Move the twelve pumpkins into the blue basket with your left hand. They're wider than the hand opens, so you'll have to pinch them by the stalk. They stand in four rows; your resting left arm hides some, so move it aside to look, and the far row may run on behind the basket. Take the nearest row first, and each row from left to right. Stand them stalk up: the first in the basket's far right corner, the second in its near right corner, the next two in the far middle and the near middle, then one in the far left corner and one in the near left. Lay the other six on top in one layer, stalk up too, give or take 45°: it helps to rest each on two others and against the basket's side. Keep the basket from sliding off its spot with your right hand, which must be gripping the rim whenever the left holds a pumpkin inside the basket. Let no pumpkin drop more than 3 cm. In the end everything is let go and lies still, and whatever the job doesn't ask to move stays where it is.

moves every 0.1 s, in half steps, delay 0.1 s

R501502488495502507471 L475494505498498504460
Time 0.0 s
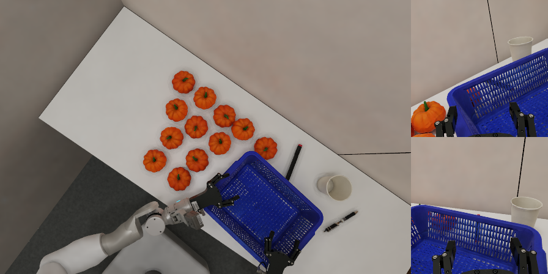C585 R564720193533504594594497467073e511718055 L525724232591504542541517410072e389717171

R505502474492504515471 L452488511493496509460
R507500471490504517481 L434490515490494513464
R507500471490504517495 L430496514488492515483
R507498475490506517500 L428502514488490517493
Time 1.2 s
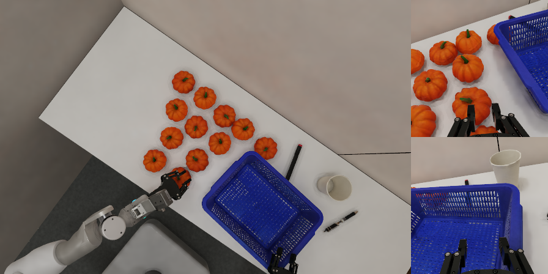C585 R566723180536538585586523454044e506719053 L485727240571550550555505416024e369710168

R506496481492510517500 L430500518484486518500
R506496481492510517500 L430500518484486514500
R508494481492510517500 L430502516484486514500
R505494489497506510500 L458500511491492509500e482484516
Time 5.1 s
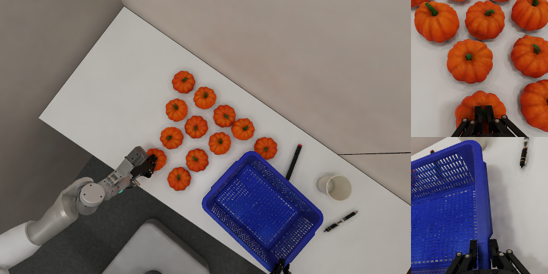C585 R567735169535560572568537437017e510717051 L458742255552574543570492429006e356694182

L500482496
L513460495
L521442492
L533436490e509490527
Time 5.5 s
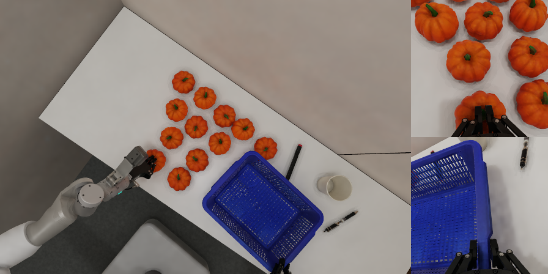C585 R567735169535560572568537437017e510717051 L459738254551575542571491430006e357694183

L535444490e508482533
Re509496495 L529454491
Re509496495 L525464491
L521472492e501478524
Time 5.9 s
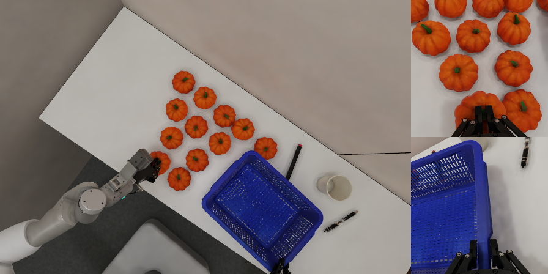C585 R567735170534559573568538437017e510717051 L464729252551575542571491430006e359692188

L519476494e495468528
L510480497
L513482495
L513484495e498480516
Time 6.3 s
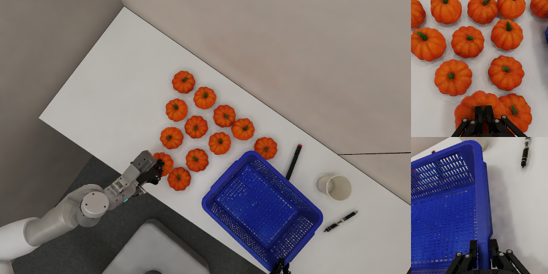C585 R567735170534559573568538437017e511717050 L467725251551575542571491430006e359689191

L513484493e498476520
L508484497
L511484495
L508490497
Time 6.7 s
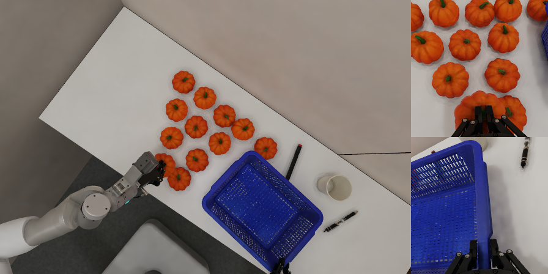C585 R567735169535559573568538437017e511717050 L469722250551575543571491430006e360687194

L506494497e497490506
Le495488506
hold
hold
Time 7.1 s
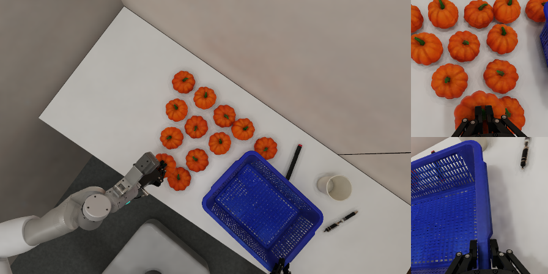C585 R567735169535559573568538437017e511717050 L469722250551575542571491430006e360686195

hold
hold
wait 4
L511476495
L519452492500502500495
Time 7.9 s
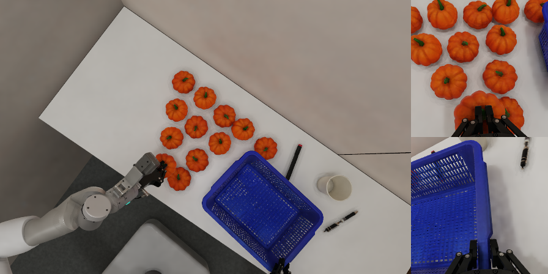C585 R567735169535559573568537437017e511717050 L470721250552575542570491430005e361686196

L542448487502506498495
L554460482e544500535
L565476473498506498495e550500538
L565482475500506500495
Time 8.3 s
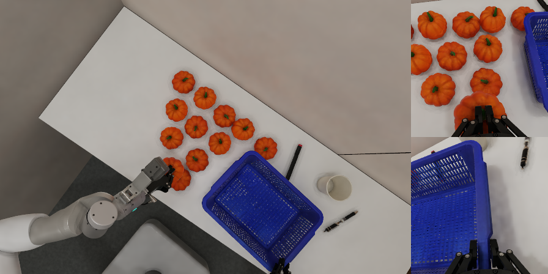C585 R567735169535559573568537437017e511717050 L478713246553574541569491428005e368687201

L567492475500506500495
L569496474498506500495
L565502473498506500495e551494528
L567504473498508498495e545486527
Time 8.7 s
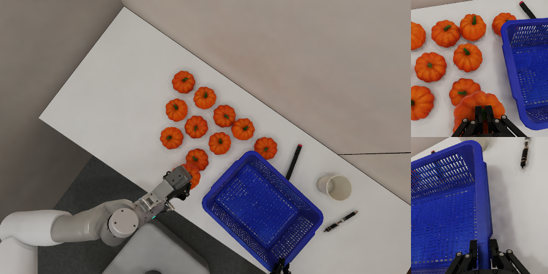C585 R567735169535559573568537437017e511717050 L492711240555575538566490425005e380690205

L563504477500506500495
L565504475500506500495
L567504473498506500495
L565506475498506502495e554488518
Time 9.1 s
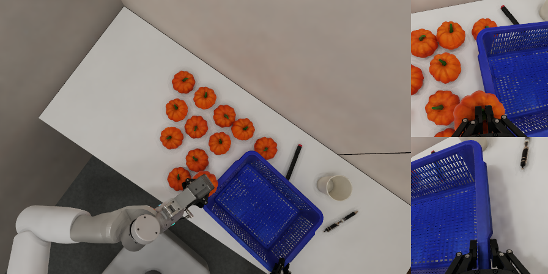C585 R567735169535559573568537437017e511717050 L505712235557574535562489422005e391690209

L565506473498508500495e552480520
L565504477500508500495
L565506475498506500495
L565506473498506500495
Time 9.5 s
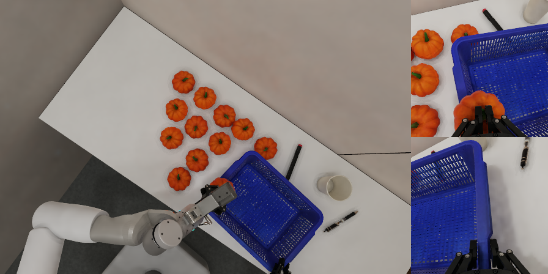C585 R567735169535559573568537437017e511717050 L519713229559575531558488419005e402688211

L565506473500508502495e556488504
L565506473500508502495e556482504
L565504477498506500495
L565506475498506500495
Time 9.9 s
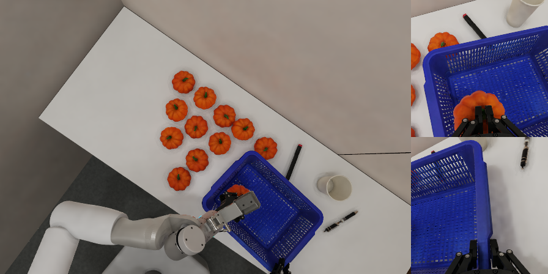C585 R567735169535559573568537437017e511717050 L532714224560575527554487417005e414687211

L565506475498506500495
L563506473498506500495
L563506475500506502495
L565508473500506502495
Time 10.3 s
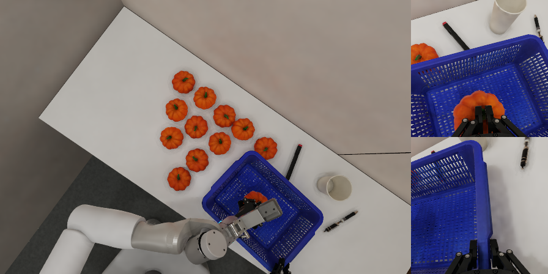C585 R567735169535559573568537437017e511717050 L545714218562575523550486415005e426686209

L565508473498506502495
L563512475498506502495
L563514477500506500495
L561518477
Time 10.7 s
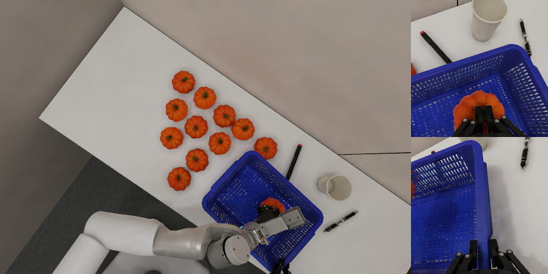C585 R567735169535559573568537437017e511717050 L559716213563575520546485412005e438683205

L559526476500504502495
L557532476e549474475
L546546483500504502495
L538554488
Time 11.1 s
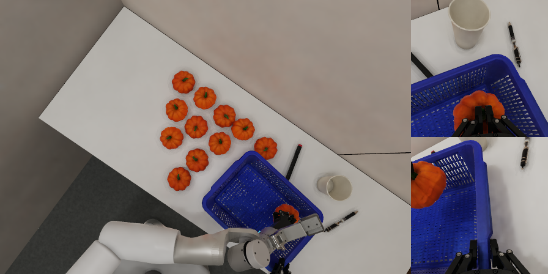C585 R567735169535559573568537437017e511717050 L571721207564575517543484411005e448679200

L519538496
L506536497
L504542500498500500495
L500548498
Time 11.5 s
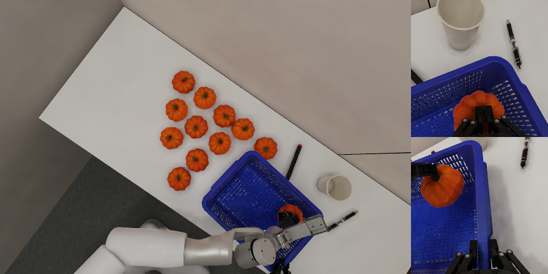C585 R567735169535559573568537437017e511717050 L576729206564575516542484410005e452679197

L498532500
L498526498
L498526500e502496500
L498526500e502494502
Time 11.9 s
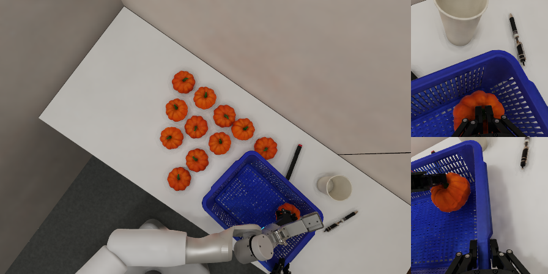C585 R567735169535559573568537437017e511717050 L576735206564575515541483411005e452680196

L497520506
L498516504
L500518500
L500520500
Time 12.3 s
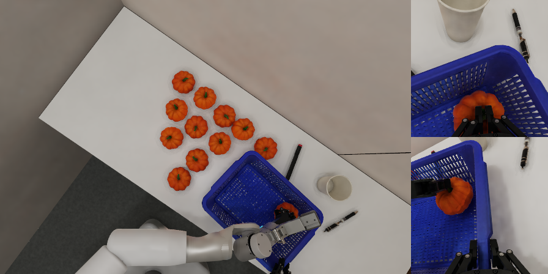C585 R567735169535559573568537437017e511717050 L576738206564575516542484411005e452679196

L498518500
L498512500500500502519
L498508498500502502519
L498504498500500500515
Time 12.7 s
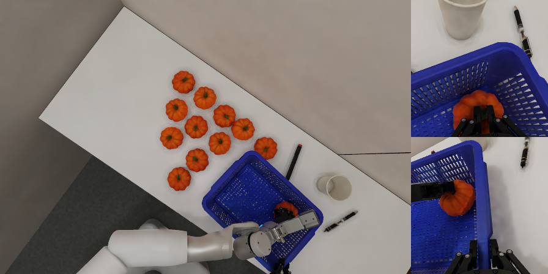C585 R567735169535559573568537437017e511717050 L576740206564576515541483410014e452680195

L496506502
L496506500
L496506500
L498506500
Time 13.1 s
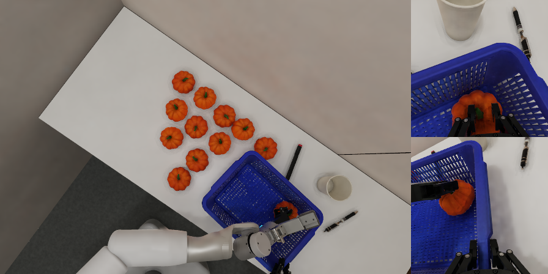C585 R567735169535559573568537437017e511717050 L576740206564575516541484410023e452680195

L498506500
L498506500
L498506500
L498506500
L496506502
L496506502
L498504500
L498504500
L498504500
L498504500
L496504502
L496504502
L498504500
L498504500
L498484500
L496464502
L479448508
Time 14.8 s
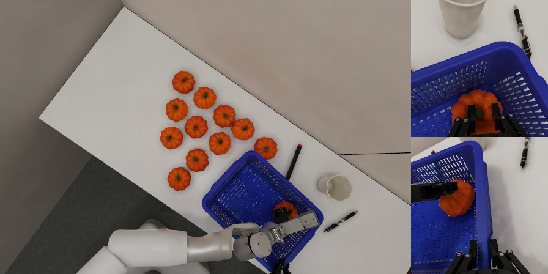C585 R567735169535559573568537437017e511717050 L575739206563576516542484411023e451680196

L460440514500498498500
L446454518500496498500
L440470515500496498500
L436480515500494498500
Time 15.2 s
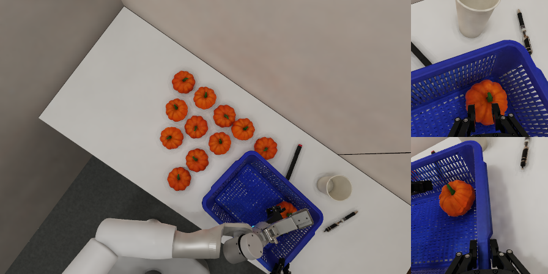C585 R567735169535559573568537437017e511717050 L566731209562576518544484412023e443681203

L434482515498494496500
L436484515498492496500
L433486519498490498500
L434486517498492498500
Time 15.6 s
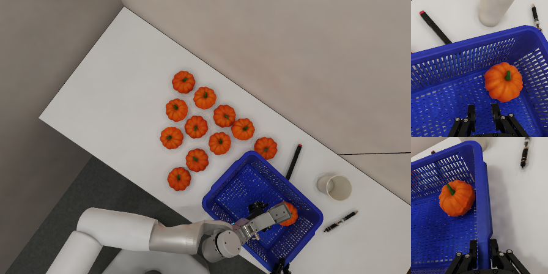C585 R567735169535559573568537437017e511717050 L552729213561576521550483415023e430685208

L433488519498492498500
L433488519498490496500
L433488519500490496500
L433490519500490498500
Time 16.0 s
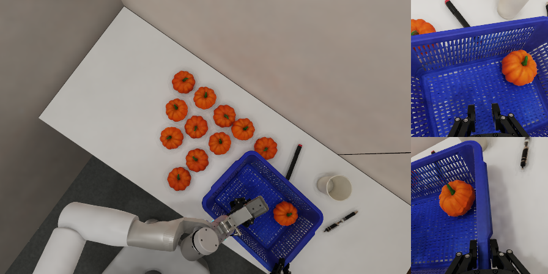C585 R567735169535559573568537437017e511717050 L537727217561576524555482419023e417687211

L434488517498488498500
L434488517498488498500
L433488519498490496500
L433488519500490496500
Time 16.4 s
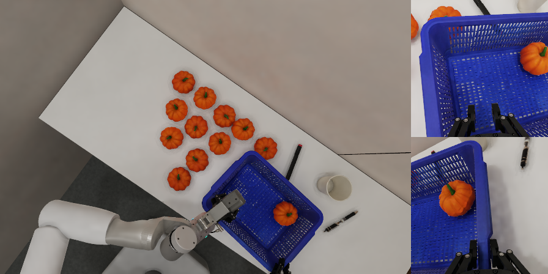C585 R567735169535559573568537437017e511717050 L523726221559576529562481424023e404687212

L431490518500488498500
L432490516498490498500
L431488518498490498500
L431488520500490498500
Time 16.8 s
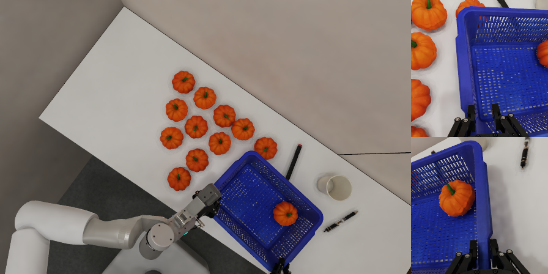C585 R567735169535559573568537437017e511717050 L509725226557575533568479429023e390685212

L433488519500490498500
L433490519500490498500
L433492519500490496500
L431496518500492498500
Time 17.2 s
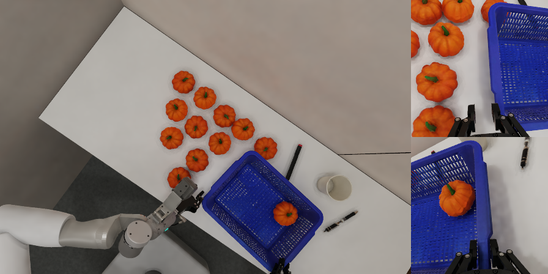C585 R567735169535559573568537437017e511717050 L495724230555575537573478435023e377680210

L431498518500492500500
L460496512
L467502508
L465504506500498496500
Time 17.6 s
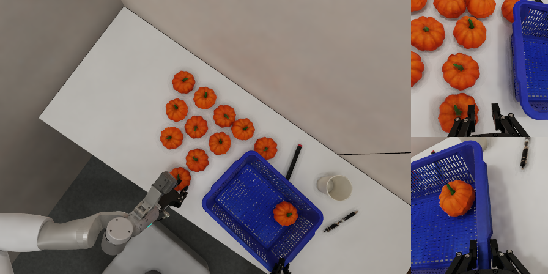C585 R567735169535559573568537437017e511717050 L484724233554575539575478438023e366673207

L460506512
L475504505500498500500
L485506504
L492508501
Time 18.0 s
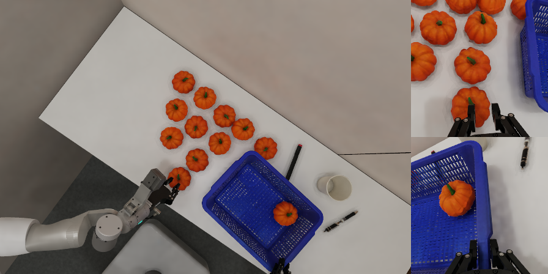C585 R567735169535559573568537437017e511717050 L477726235553574540576478440023e360668205

L490512501
L490512503500498500500
L492510503
L494508503
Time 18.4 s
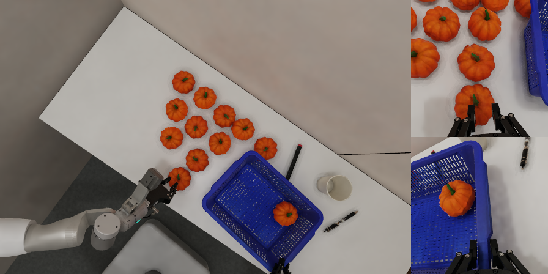C585 R567735169535559573568537437017e511717050 L475729235553575540577477440023e359667204

L492510503
L494506503
L498502502
hold
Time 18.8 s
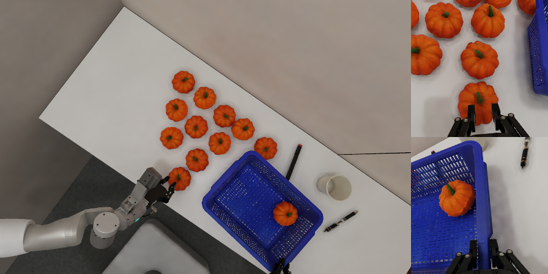C585 R567735169535559573568537437017e511717050 L474731236553575540577477440023e358667204

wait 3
L511520509
L520544516
L519552514
L517546512
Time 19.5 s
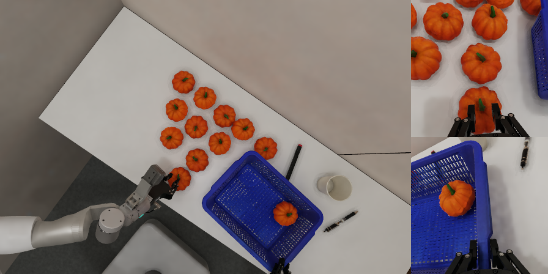C585 R567735169535559573568537437017e511717050 L476736238553574541577478440023e361671204

L513532510
L509522505
L506512503
L504510500
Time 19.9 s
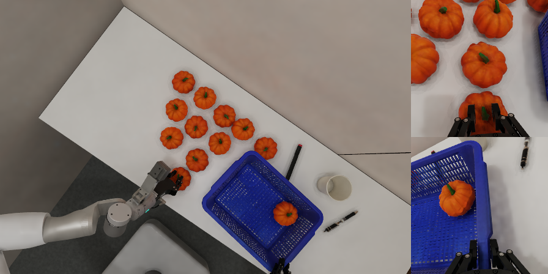C585 R567735169535559573568537437017e511717050 L479742240553574540577478440023e364675205

L504506500500498498476
L502504500498500500476
L500502498498500500488
L500500500500500500495
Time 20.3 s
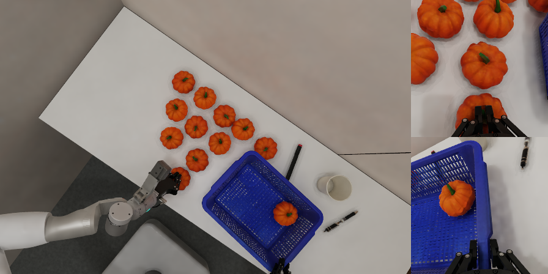C585 R567735169535559573568537437017e511717050 L479743240554574540577477441005e364676205

L500500500500500500495
L500500498500500500495
L500490498
L500480498
L502458500
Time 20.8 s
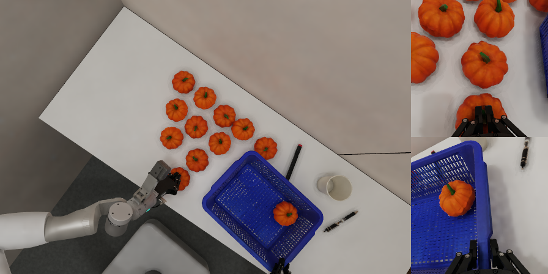C585 R567735169535559573568537437017e511717050 L479743240553575540577477441005e364675205

L504444500
L515422494
L526408487
L543404479
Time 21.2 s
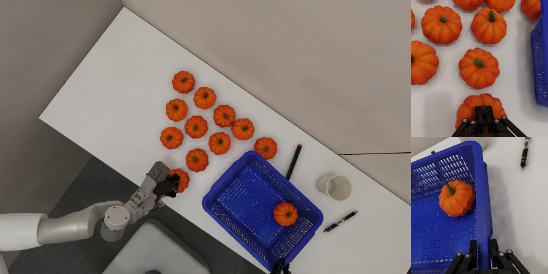C585 R567735169535559573568537437017e511717050 L480732239552575540578477442005e364673206

L554410470
L550428471
L539442478
L519468488
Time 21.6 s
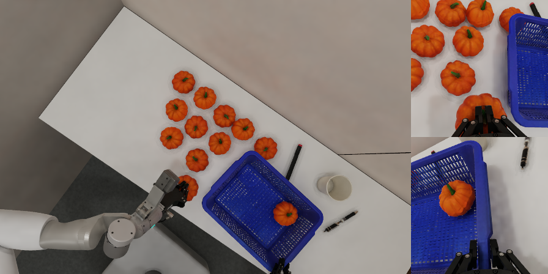C585 R567735169535559573568537437017e511717050 L488717234553575540578477441005e371675210

L511484493
L502494498
L502494498
L502496498
L502496498
L502496498
L502496498
L502496498
L502496498
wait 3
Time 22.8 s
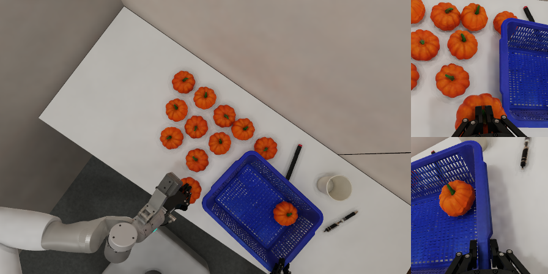C585 R567735169535559573568537437017e511717050 L489714233553574540577477441005e374676211

hold
L519492488500502500496
L541486474500506500496
L556492466500510500496
L558500466500508500496
L560504465500510500496
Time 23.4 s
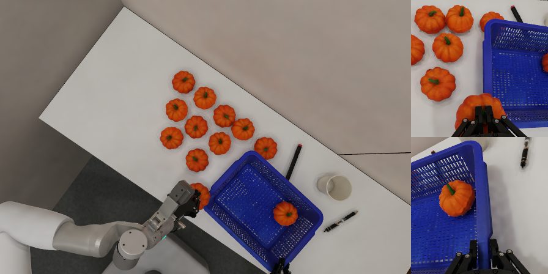C585 R567735169535559573568537437017e511717050 L498712228555574538574477437005e382678213

L560504465498512500496e557498516
L560506467498512500496e555492516
L560506469500512500496
L560508465500512502496
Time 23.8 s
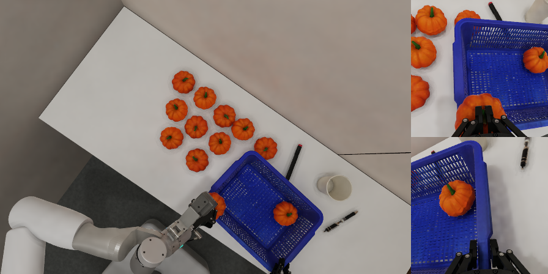C585 R567735169535559573568537437017e511717050 L511712220559574533568476431005e393680215

L560508465500512502496
L560508467500514500496e554490506
L558510466500514500496e550486506
L558508468502514502496
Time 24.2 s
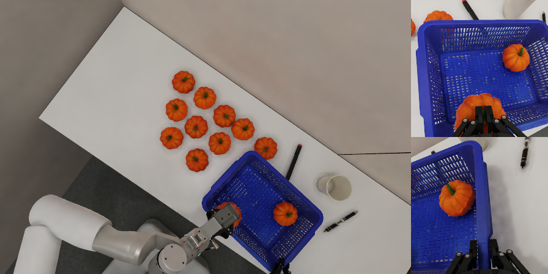C585 R567735169535559573568537437017e511717050 L523713212562574527561477424005e405680216

L560508467500514500496
L560508467500514500496
L558510466500514502496
L558510466500514500496
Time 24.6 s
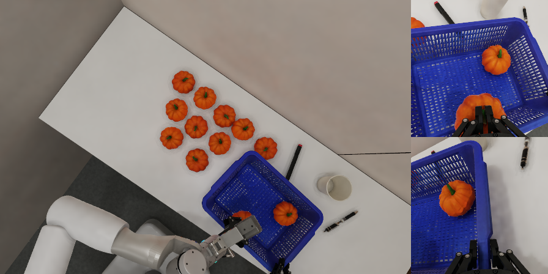C585 R567735169535559573568537437017e511717050 L536715205564574520552477418005e416680215

L558512468500512500496
L556518468500512502496
L558520468500512502496
L554528470500510502496
